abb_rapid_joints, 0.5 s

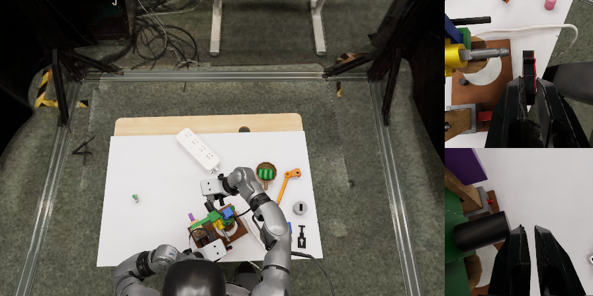R joints -72 -24 61 50 22 1 68, 318 4 160, -15 63 -77, 98 21 -2, 7. L joints -32 34 -44 -49 -84 78 48, 141 -33 178, 27 -62 -74, -92 -40 1, 10. Camera 65 -42 1196, 38 0 -92, -3 -100 -1
T_ROB_R: MoveAbsJ [-71.6,-23.7,60.9,49.6,22.2,1.2,67.8], vmax, fine, tool0;
T_ROB_R: g_MoveTo 7.5;
T_ROB_L: MoveAbsJ [-32.1,34.4,-44.0,-48.9,-84.3,77.5,47.5], vmax, fine, tool0;
T_ROB_L: g_MoveTo 9.8;

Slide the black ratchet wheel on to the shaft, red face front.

T_ROB_R: MoveAbsJ [-73.0,-22.9,61.0,49.5,21.8,1.3,68.0], vmax, fine, tool0;
T_ROB_R: g_MoveTo 7.2;
T_ROB_L: MoveAbsJ [-35.1,30.5,-49.9,-44.9,-87.3,71.7,56.6], vmax, fine, tool0;
T_ROB_L: g_MoveTo 0.0;
